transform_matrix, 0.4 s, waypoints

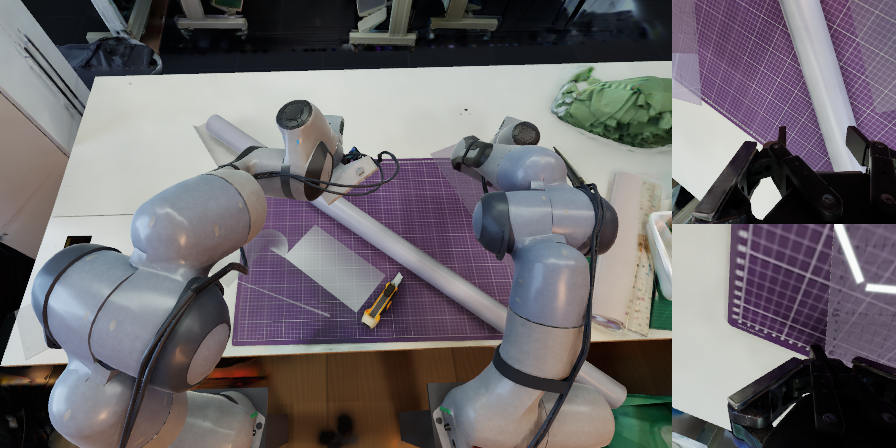R 758 -495 19, 44 -13 -89, -27 92 -27, 0. L 551 -9 216, 17 -30 -94, -47 81 -34, 64. Camera 8 32 1056, 45 -1 -89, -3 -100 0
right matrix: -0.858 -0.272 0.436 0.758 -0.360 0.923 -0.133 -0.495 -0.366 -0.271 -0.890 0.019; gripper: 0.000
left matrix: -0.865 -0.471 0.173 0.551 -0.502 0.812 -0.298 -0.009 0.000 -0.345 -0.939 0.216; gripper: 0.064

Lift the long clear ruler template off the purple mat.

right matrix: -0.826 -0.385 0.411 0.724 -0.448 0.891 -0.066 -0.453 -0.341 -0.239 -0.909 -0.001
left gripper: 0.063
